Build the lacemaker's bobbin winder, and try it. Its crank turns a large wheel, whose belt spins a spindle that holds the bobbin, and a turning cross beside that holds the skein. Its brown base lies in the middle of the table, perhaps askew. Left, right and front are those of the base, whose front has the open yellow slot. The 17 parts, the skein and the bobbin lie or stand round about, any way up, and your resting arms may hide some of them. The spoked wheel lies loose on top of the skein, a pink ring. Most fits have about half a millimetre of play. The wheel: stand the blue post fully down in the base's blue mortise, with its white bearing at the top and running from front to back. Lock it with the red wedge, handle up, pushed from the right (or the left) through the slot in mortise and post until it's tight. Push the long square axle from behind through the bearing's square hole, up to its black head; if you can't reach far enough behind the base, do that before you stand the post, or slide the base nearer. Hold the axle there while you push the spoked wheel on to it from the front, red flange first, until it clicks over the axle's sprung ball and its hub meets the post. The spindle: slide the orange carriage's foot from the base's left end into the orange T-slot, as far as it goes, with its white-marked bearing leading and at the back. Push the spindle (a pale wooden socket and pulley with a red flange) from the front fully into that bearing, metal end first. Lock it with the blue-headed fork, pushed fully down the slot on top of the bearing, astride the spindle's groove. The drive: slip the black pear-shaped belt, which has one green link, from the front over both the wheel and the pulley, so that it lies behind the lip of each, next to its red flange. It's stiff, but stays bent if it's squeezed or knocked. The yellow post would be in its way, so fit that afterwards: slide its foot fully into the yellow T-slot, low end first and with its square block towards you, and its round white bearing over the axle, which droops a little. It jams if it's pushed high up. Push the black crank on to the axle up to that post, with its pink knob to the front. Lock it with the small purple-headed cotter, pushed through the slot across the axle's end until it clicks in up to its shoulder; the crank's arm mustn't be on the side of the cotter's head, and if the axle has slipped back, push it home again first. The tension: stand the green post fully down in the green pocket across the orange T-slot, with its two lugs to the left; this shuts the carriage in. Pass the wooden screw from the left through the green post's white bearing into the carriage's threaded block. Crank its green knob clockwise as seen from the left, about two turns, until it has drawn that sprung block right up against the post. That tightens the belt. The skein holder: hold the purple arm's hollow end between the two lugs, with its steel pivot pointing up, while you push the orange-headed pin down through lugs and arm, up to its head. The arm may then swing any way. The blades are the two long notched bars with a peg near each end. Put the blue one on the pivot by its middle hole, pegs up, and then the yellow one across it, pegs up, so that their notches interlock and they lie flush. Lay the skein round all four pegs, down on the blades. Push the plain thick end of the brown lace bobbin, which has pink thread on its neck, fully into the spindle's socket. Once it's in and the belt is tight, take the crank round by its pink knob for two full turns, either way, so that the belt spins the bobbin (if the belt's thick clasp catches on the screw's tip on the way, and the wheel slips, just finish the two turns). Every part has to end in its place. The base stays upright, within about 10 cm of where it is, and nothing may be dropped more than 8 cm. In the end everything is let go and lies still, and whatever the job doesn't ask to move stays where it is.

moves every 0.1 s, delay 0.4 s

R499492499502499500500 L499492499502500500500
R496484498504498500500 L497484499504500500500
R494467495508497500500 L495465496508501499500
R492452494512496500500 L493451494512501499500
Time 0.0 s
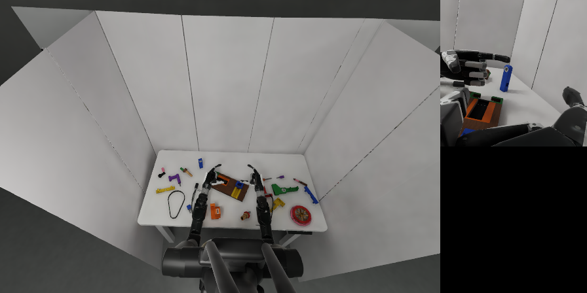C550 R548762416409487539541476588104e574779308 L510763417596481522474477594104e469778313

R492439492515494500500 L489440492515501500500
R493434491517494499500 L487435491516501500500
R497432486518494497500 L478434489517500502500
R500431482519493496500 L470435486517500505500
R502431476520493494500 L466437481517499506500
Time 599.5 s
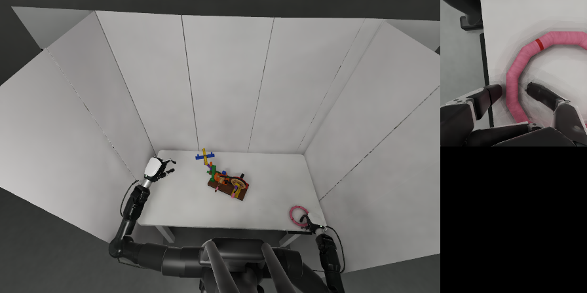C550 R635795344473596502510501600026e629748250 L440715398566559547526424559027e392736300

R500502501500500500493
R500502501500500500489
R501503500500501500492
R500502500500500500485
R500501500500500500487
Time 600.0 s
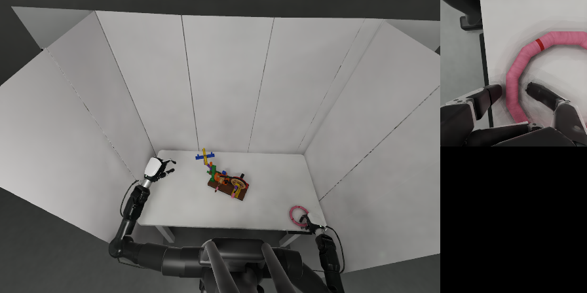C550 R635796344473596502510501600026e629749250 L440715398566559547526424559027e392736300

R500501500500500500491
R500501500500500500492
R500501500500500500492
hold
hold
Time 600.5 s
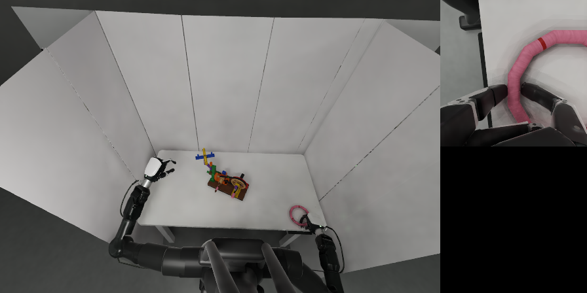C550 R635796345473596502510501600013e629749250 L440715398566559547526424559027e392736300

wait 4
R500496499
R501491499
R501481500
R501474500
R503464507502501501492
R504459511503501503492
R501458524504501506492
R498458535504502508492
R486463546505500509492
R477467552505497510492
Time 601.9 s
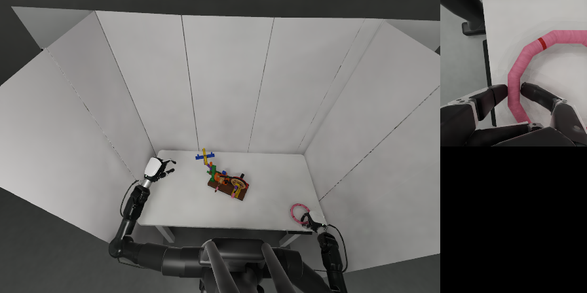C550 R635788345469595503511501599013e631746251 L440715398566559547526424559027e392736300

R466472553504495510492
R462473554504495509492
R456472551504493508492
R453472549504492507492
R451472546503491506492
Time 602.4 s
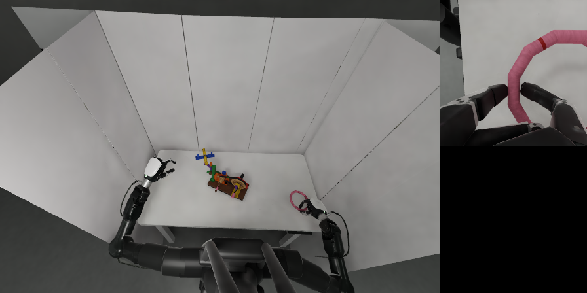C550 R629773362454588507511498599013e637746266 L440715398566559547526424559027e392736300

R449472544503491506492
R448470542503491505492
R447470540503491504492
R445470537503490503492
R444470535502490502492
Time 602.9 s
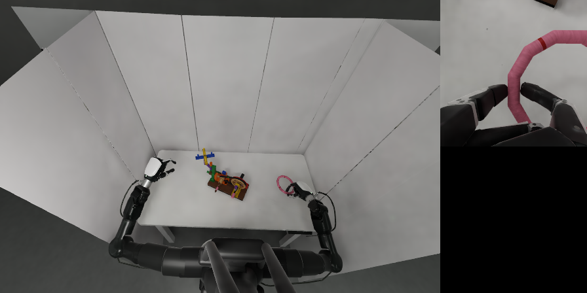C550 R610764384444583504501496600012e636748292 L440715398566559547526424559027e392736300

R441469532502489503492e460500557
R437467530503489504492
R439468527503489501492
R439469524502488500492
R438469522502488500492
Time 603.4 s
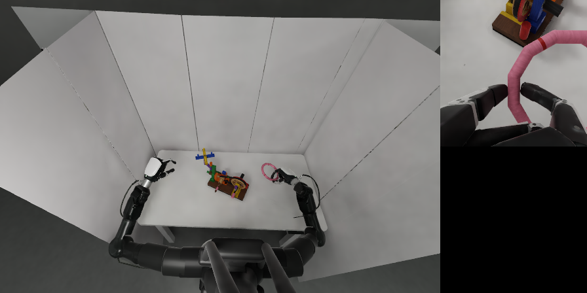C550 R587754402441581496486495599012e626748318 L440715398566559547526424559027e392736300

R439469520503488498492
R438470517503488497492
R437471514503488496492
R436472512503488495492e463465532
R435473510504488495492e461462529
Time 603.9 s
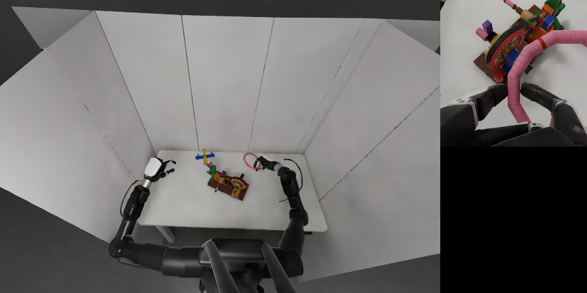C550 R560743415442581487469493595012e610742340 L440715398566559547525424559027e392736300

R436474509505488493492
R435476506504488492492
R433479504505488491492
R432482503505488490492
R435490502505489490492
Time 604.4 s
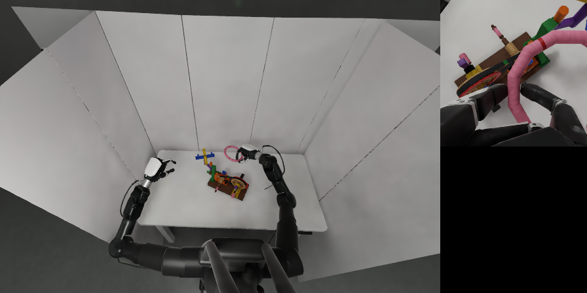C550 R531733423453586480452494587012e592728356 L440715398566559547525424559027e392736300

R438497501505490490492
R453505500504492492492
R467510500503495494492
R483509500501498497492
R494508500
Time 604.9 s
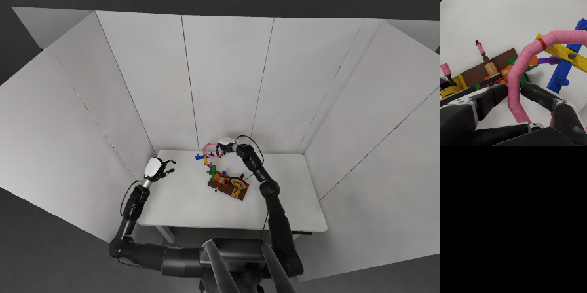C550 R502729427472593478435498576012e569713363 L440715398566559547525424559027e392736300

R500503501
R500500500
hold
hold
hold
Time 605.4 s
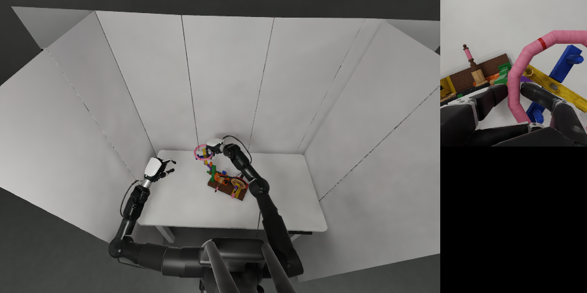C550 R490733427481596479431502572012e555708363 L440715398566559547525424559027e392736300

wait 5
R501499501
R503499502500500501492
R504500502
R504501502
R502501501
hold
hold
hold
R499501499
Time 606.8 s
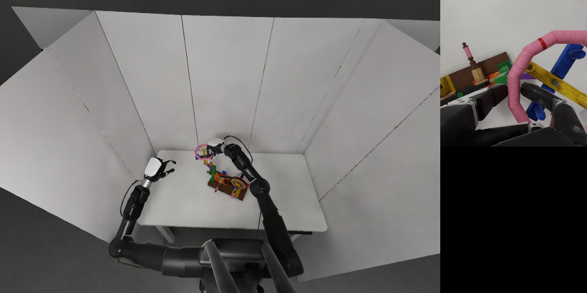C550 R491734427480596479431501572012e556709363 L440715398566559547525424559027e392736300

R498504499
R499505499
R499506500
R499505499
R499505499
R500507499
R500507499500499499492
R501507499
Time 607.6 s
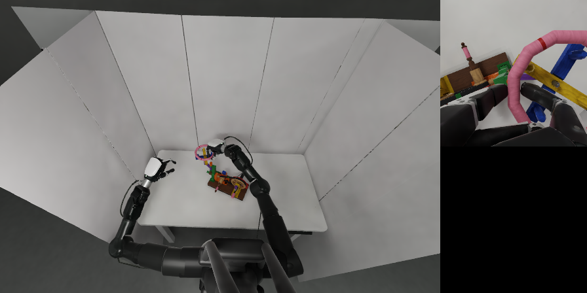C550 R491735427479596479431501572012e557710363 L440715398566559547525424559027e392736300

R501506500
R500505500
R500503500
hold
hold
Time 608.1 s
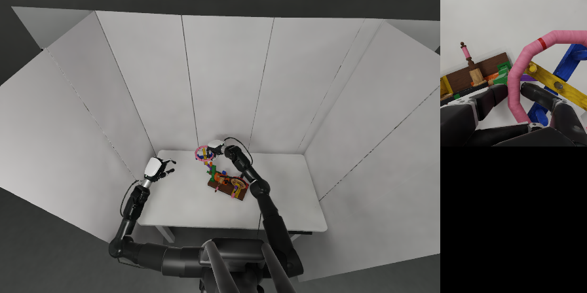C550 R491737427479596479430501572012e557711363 L440715398566559547525424559027e392736300

hold
R499501500
R499504500
R499507500
R499507499
R499508499
R499508499
R499506499
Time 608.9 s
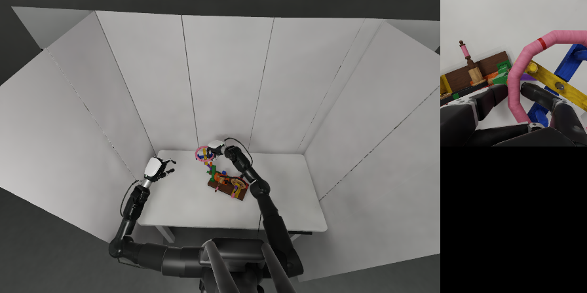C550 R491738427480596480430501572012e557712363 L440715398566559547526424559027e392736300

R500505499
R500503500
R499502500
hold
hold
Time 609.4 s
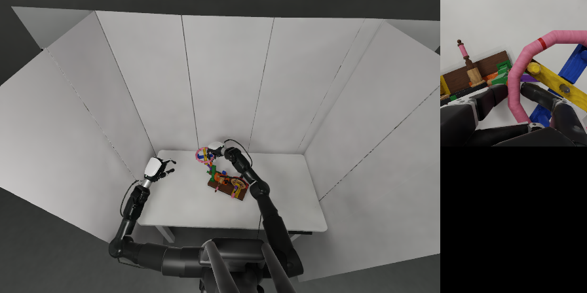C550 R491742427480596479431501572012e557714362 L440715398566559547526424559027e392736300

hold
hold
R500500500500500501520
R500500501500500501520
R501500501500500500511
R501500500500500500505
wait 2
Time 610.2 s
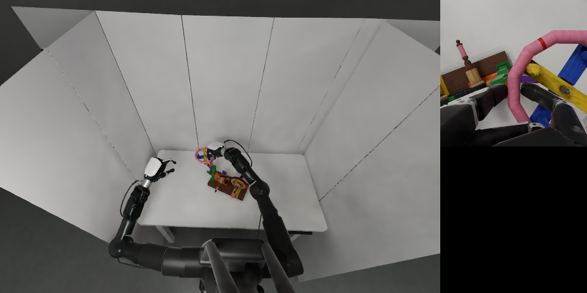C550 R491742427480596479430501572017e557714362 L440715398566559547526424559027e392736300

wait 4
R502496502
R504492503499501500500
R506483504
R507475504
R509473501502500501500
R511475497
R514485487503500502475
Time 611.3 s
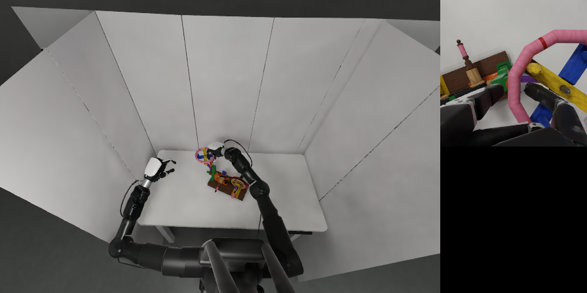C550 R491741427480596479430501572022e557713362 L440715398566559547526424559027e392736300

R517494480504501503475
R523506473504501504500
R527514469504501504500
R533521465506501505500
R536524463507502507500
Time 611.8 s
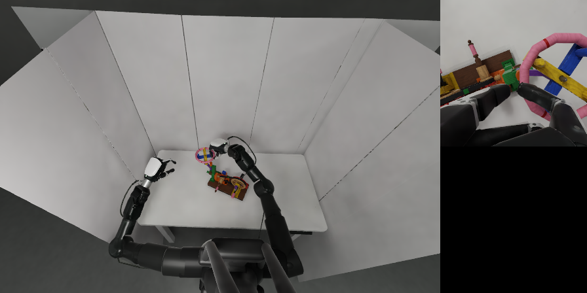C550 R496731424478596482431498572003e564713363 L440715398566559547526424559027e392736300

R540532459507503507500
R543537457507503507500
R543541457507504508500e538569444
R543542458507506508500
R542547460507507507500
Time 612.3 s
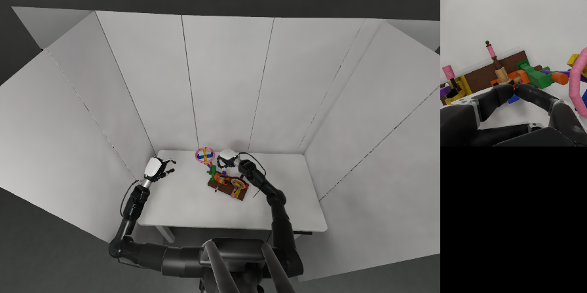C550 R508737409470595494433484573000e584733355 L440715398566559547526424559027e392736300

R542551463508509506500e523560410
R540559473508512505500e508556403
R536564481507515505500
R527566495506515503500
R520567507504514501500
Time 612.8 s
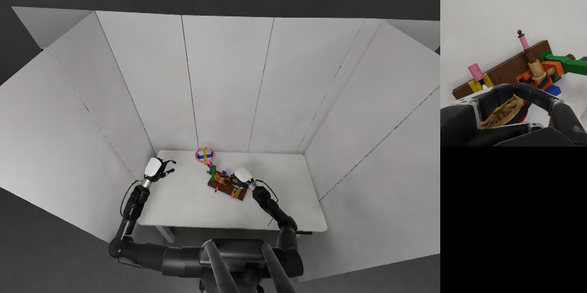C550 R527753391460590516443462573000e599761329 L440715398566559547526424559027e392736300

R510557511501509500500e476515469
R504546511500505500500e476511483
R501527507
R501516503
R501507501
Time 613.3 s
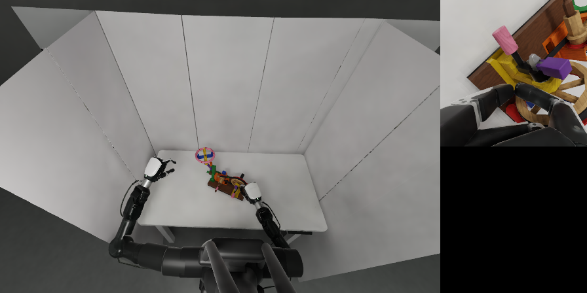C550 R542777390464584541462446575000e598777296 L440715398566559547526424559028e392736300

R500502501
hold
hold
hold
R500502501
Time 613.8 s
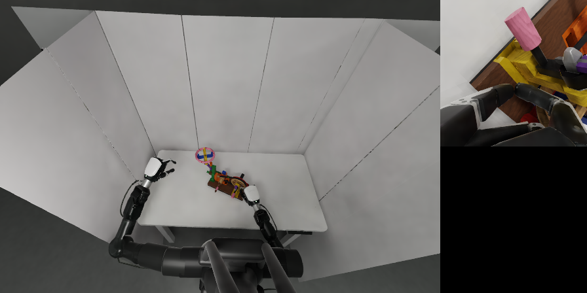C550 R543787392465583542465446577000e593780292 L440715398566559547526424559028e392736300

R500504501
R501508500499500499500
R501510499
R500507498
R501507498498500498500
R501508497
R502510497497500498500e497502496
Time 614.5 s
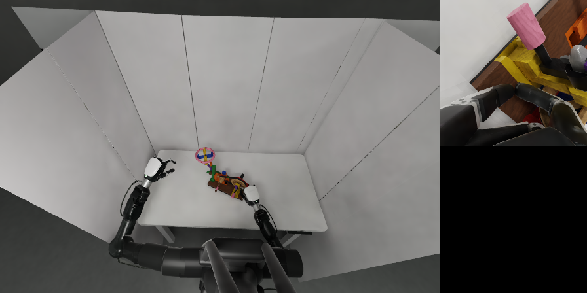C550 R543789393465584542465446577000e593780292 L440715398566559547526424559028e392736300

R502511497497500498500
R503513496496501499500
R503515496496501499500
R503514496496500498500
R502512497496500499500
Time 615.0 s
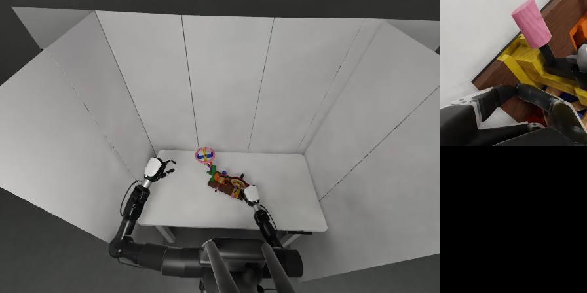C550 R543790393466584543464447577000e592780292 L440715398566559547526424559028e392736300

R502512497497500499500
R502511497497500498500
R502511497496500498500
R501511497496500499500
R501510497497500499500
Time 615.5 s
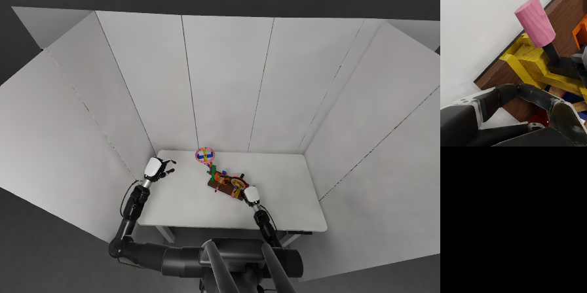C550 R544791392466584542465447577000e592780291 L440715398566559547526424559028e392736300

R501510497497500499500
R501510497497500499500
R501510497497500499500
R501510497497500499500
R501510497497500499500
R501510497497500499500
R501510497497500499500
R501510497497500499500
R501510497497500499500
R501510497497500499500 L506505499502502501507
R500510497497500499500 L513509499503503503507
R500510497497500499500 L527518498507506506505
R501510497497500499500 L540527496510509508500
R501510497497500499500 L551532495512512508500
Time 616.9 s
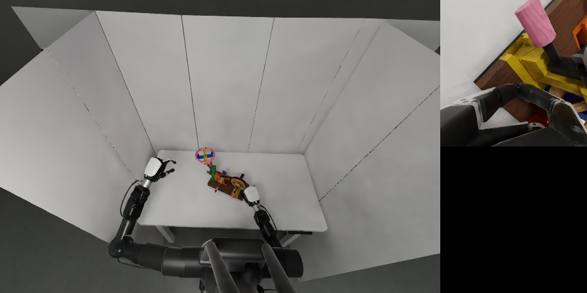C550 R544791392466584542464447577000e592780291 L440715398566559547526424559028e392737300

R501510497497500499500 L555535495513512508500
R501510497497500499500 L556535495514512508500e514514516
R501510497497500499500 L556534496514512508500e508502518
R501510497497500499500 L556535495513513511500
R501510497497500499500 L555532496514513511500
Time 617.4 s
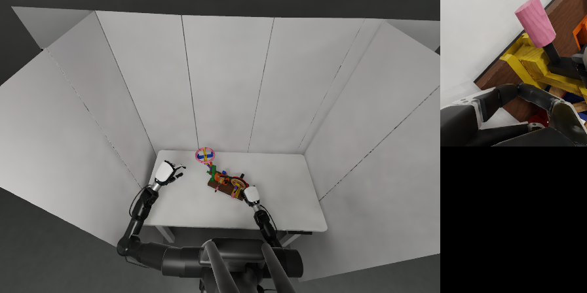C550 R544791392466584542464447577000e592780291 L455726396561561551545420541030e397745303

R501510497 L557530496514513509500e520510528
R501510497497500499500 L558532495513513510500
R500510497 L557531497514512510500
R500510497 L557529497514512509500
R501510497 L558529497514512509500e527503534
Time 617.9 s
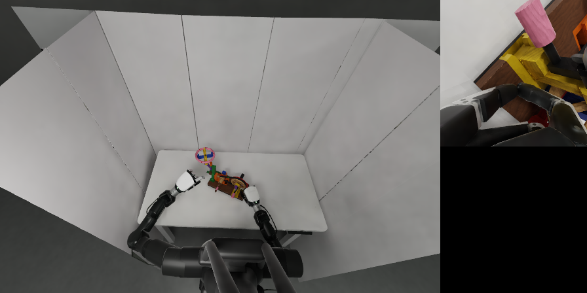C550 R544791392466584542464447577000e592780291 L481744392561558554565424509030e405751311

R501510497497500499500 L559529496514513509500e527497537
R501510497497500499500 L554529496513512510500
R501510497497500499500 L550527498512510508500
R500510497497500499500 L539524498507507504500
R501510497 L531523497503504502500e522502516
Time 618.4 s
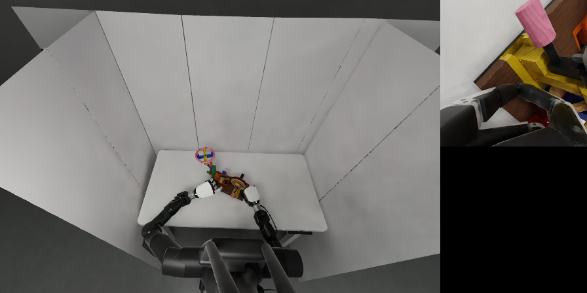C550 R544791392466584542464447577000e592780291 L506763388560556557577440477030e417756323

R501510497497500499500 L519516498e512498511
R501510497497500499500 L511510498
R501510497497500499500 L506502500
R501510497497500499500 L503499501
R501510497497500499500 L502498500
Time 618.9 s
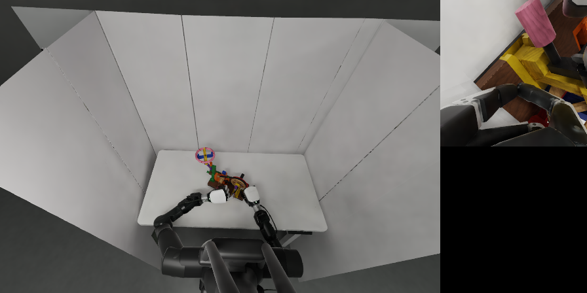C550 R544791392466584542464447577000e592780291 L524777385561555557579453461030e429757332

R500510497497500499500 L502498500
R500510497497500499500 L502498500
R501510497497500499500 L502498500
R501510497497500499500 L502499500
R501510497497500499500
R501510497497500499500
R501510497497500499500
R501510497
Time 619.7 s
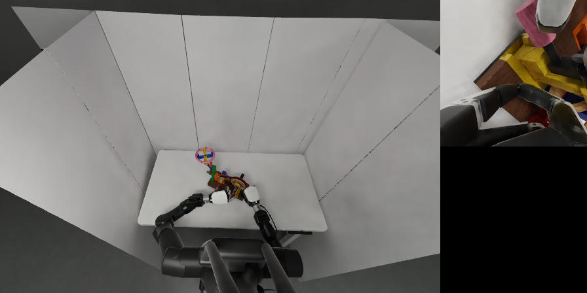C550 R544791392466584542464447577000e592780291 L526778385561554557579453460030e431757333

R501510497497500499500
R501510497497500499500
R500510497 L501502500
R500510497 L503504501
R501510497497500499500 L504505501
R501510497497500499500 L505506500
R501510497497500499500 L505507499
R501510497497500499500 L503505499
R501510497497500499500 L502505499e501498503
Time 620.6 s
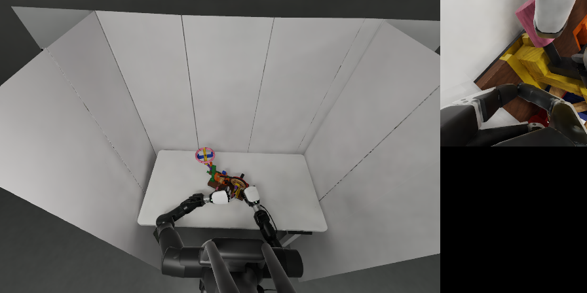C550 R544791392466584542464447577000e592780291 L526779386562554557579453460030e432757333

R501510497 L502505499e501498503
R501509497 L501504499
R501509497
R500510497
R500510497497500499500
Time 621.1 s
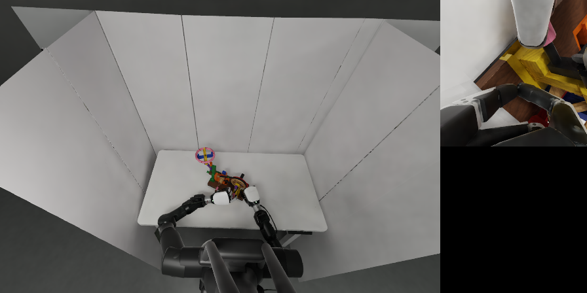C550 R544791392466584542464447577000e592780291 L528781385562554557579453460030e433758334

R501510497497500499500
R501510497497500499500
R501510497497500499500
R501510497497500499500
R501509497
R501510497497500499500
R501510497497500499500
R500510497
R500510497
R501510497497500499500 L501500501500500500495
R501510497497500499500 L501500502501500500495
R501510497 L501500503501500500489
R501510497 L501500502500500500490
R501510497 L501501501500500500478
R501510497 L501501500500501500482
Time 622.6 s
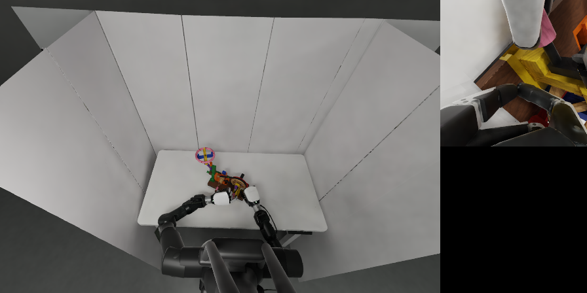C550 R544791392466584542464447577000e592780291 L528782385562554557579453460030e434758334

R500509497 L501501500500500500487
R500510497 L501501500500500501487
R501510497 L501500500500500501487
R501510497497500499500
R501509497
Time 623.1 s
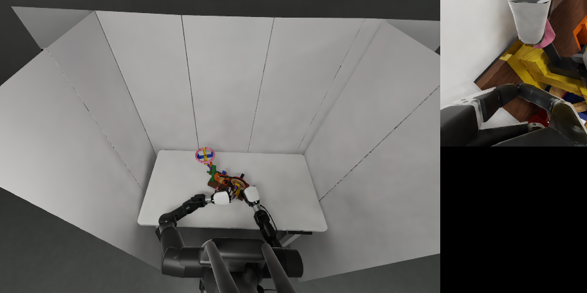C550 R544791392466584542464447577000e592780291 L529782386562553557578453459017e434758335

R501510497497500499500
R501510497
R500509497
R500509497
R501510497497500499500
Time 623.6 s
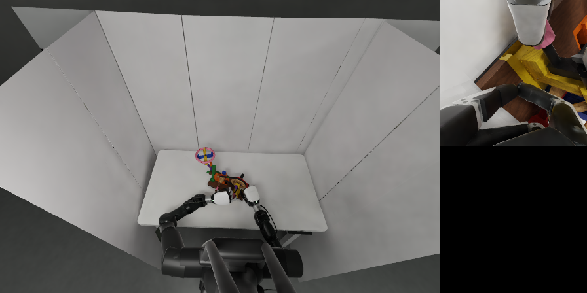C550 R544791392466584542464447577000e592780291 L529782386562554558578453459017e434758335

R501510497
R501510497
R501509497
R501509497
R500510497
R500510497
R501510497497500499500
R501509497
R501509497 L495499502
R500510497 L491499504
R501510497 L490497505
R501510497 L488496506
R501509497 L487493506
R500509497 L487492506
R501510497 L488490505
R501509497 L490489505
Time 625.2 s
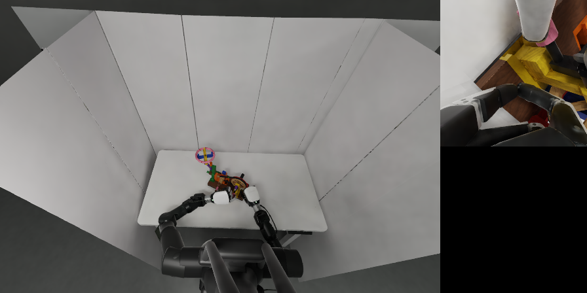C550 R544791392466584542464447577000e592780291 L528782387562554557578454459017e434757335

R501510497 L490487506
R500510497 L491486505
R500509497 L493485504
R500509497 L495484504e492488505
R501510497497500499500 L496482503e492487506
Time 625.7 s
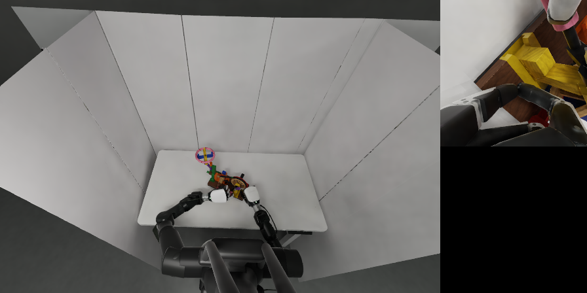C550 R544791392466584542464447577000e592780291 L524779388561555556579454459017e431754336

R501510497 L498482503
R501509497 L500481502
R501509497 L502480502501500497490
R501509497 L504479500501500497490
R500509497 L505481500
